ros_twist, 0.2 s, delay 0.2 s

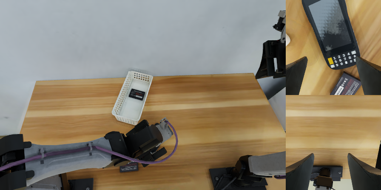R 269 -373 322, 48 0 -88, 0 -100 0, 59. L 141 25 59, 38 -47 -80, -87 -47 -15, 86. Camera -47 72 742, 52 -7 -85, -8 -100 4

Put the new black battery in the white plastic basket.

right_twist: {linear: {x: 0.000, y: 0.000, z: 0.000}, angular: {x: 0.00, y: 0.00, z: 0.00}}
right_gripper: {position: 0.060}
left_twist: {linear: {x: -0.092, y: 0.108, z: 0.009}, angular: {x: 0.81, y: 0.37, z: -0.60}}
left_gripper: {position: 0.087}
